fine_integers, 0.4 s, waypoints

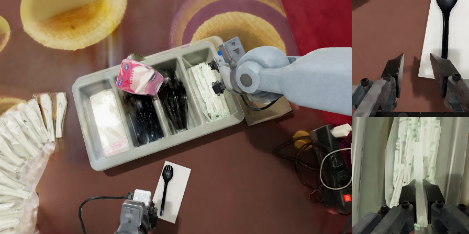R 576 -186 105, 29 5 -95, 28 -96 3, 10. L 268 104 72, 25 -8 -96, -34 -94 -1, 32. Camera 330 1 782, 25 -5 -97, -20 -98 0
57632,-18596,10504,-30639,-4414,-4716,980,26842,10357,7208,30275,-5356,4061,3217

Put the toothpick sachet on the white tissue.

53219,-15234,13437,-30504,-3967,-4728,0,27897,14724,9664,30191,-5333,4143,4378
